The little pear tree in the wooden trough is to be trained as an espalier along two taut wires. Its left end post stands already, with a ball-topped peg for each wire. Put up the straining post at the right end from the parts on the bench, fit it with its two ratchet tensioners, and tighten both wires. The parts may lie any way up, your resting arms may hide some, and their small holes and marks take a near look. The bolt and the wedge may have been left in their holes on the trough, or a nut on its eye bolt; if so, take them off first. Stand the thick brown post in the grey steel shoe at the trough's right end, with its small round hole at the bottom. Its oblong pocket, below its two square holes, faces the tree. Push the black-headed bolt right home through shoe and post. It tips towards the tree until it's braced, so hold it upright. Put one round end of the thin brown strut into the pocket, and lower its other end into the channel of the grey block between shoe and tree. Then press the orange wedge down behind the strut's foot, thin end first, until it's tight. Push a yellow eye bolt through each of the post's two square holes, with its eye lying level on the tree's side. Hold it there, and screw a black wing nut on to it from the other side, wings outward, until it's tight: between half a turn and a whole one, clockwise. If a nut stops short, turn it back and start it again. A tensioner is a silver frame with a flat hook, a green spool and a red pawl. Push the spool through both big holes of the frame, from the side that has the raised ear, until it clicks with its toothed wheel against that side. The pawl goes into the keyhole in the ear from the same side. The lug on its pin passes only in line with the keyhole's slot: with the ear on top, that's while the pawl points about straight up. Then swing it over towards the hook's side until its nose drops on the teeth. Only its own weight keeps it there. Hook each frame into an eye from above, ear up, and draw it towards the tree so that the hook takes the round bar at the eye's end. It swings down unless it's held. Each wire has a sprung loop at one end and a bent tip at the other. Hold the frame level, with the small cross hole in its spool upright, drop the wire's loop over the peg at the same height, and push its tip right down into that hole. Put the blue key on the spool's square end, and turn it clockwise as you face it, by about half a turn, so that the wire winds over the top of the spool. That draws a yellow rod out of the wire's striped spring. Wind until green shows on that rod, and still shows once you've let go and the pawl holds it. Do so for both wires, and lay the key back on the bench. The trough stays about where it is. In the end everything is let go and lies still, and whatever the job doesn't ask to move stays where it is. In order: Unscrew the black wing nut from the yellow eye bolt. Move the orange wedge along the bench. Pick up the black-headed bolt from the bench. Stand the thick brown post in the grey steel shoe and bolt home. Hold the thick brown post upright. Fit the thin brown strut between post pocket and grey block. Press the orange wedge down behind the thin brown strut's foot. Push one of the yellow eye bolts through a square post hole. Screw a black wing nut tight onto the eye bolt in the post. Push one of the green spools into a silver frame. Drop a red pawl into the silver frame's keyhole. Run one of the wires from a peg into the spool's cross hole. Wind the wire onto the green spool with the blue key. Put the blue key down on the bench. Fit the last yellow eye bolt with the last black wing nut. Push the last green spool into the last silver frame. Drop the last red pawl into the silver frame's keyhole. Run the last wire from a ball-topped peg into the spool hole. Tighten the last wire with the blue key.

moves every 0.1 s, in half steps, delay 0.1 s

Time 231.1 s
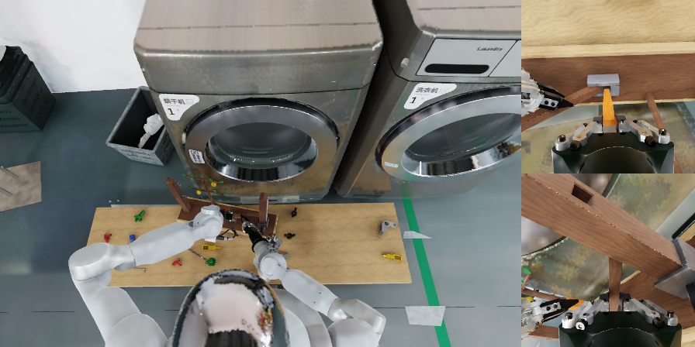C562 R473823368458541581557581488014e575767253 L457814370511586550402501519015e376721289

R506500502 L500510500
R506498502 L500510500
R506498502 L500510498
R506500502 L500510500
